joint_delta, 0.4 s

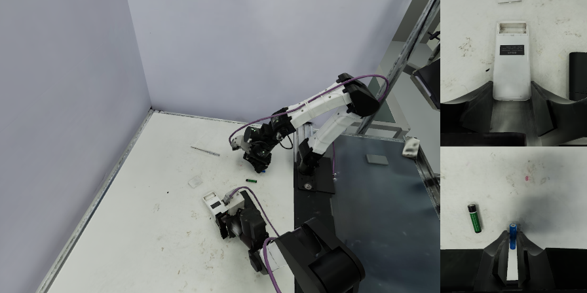R joints 12 68 32 -36 5 15, 197 -267 25, 33 -2 -94, -5 -100 1, 9. L joints -52 112 36 53 -6 -3, 291 -34 19, 65 -66 -38, -71 -71 1, 54. Camera 234 381 826, 12 -67 -73, -98 -19 1

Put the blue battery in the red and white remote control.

R572592677418485457491 L500510493459501499466
